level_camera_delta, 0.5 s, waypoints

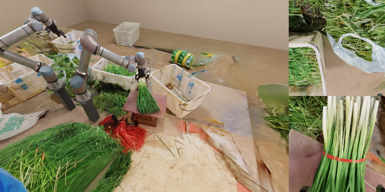R -23 882 1085, 5 98 -19, 97 0 26, 88. L -913 531 1454, 19 89 42, -91 0 41, 87. Camera 1350, 0 71 70, 100 0 0

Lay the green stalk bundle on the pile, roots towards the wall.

R506589511498509500500
